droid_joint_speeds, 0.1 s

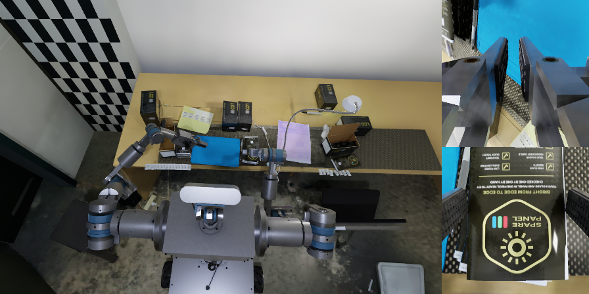R joints 120 -102 -90 -96 -11 97 -4, 531 -211 53, 50 3 -87, 6 -100 1, 84. L joints -120 -73 131 -100 -55 71 118, 526 84 107, 18 -68 -71, -19 68 -71, 10. Camera -129 -25 1307, 48 1 -88, 5 -100 2

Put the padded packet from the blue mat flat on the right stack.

[0.08, 0.21, -0.19, 0.03, 0.20, 0.08, 0.19, 0.17, 0.00, 0.00, 0.00, 0.00, 0.00, 0.00, 0.00, 0.89]
